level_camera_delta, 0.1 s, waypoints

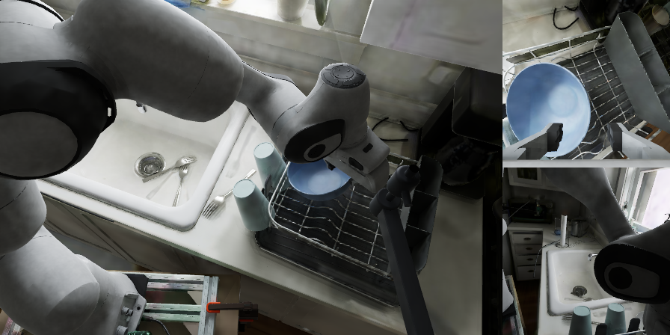R 208 642 372, 22 97 -6, 63 -19 -75, 50. Camera 848, 0 86 51, 100 0 0

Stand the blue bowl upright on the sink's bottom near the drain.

R520542496499498499500
